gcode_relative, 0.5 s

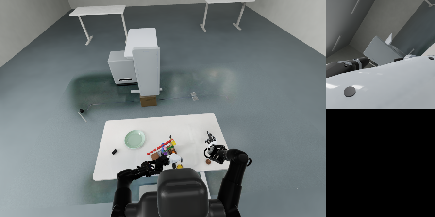R 540 -352 211, 99 5 14, 14 -58 -80, 37, tips -27 114 187, -32 174 207, -38 125 157, -59 130 148, -79 136 140. L 336 -91 56, -37 -39 -85, 78 -62 -6, 63, tips 9 102 196, 9 197 200, 23 127 151, 45 133 146, 66 138 140. Camera -45 34 1238, 65 -2 -76, -5 -100 -2

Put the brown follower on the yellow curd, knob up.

T1 G91 G1 X-0.8 Y-2.1 Z-0.7 A0.1 B0.1 C-0.2 S42.6
T2 G91 G1 X2.0 Y2.4 Z6.0 A-0.1 B0.1 C0.0 S68.9
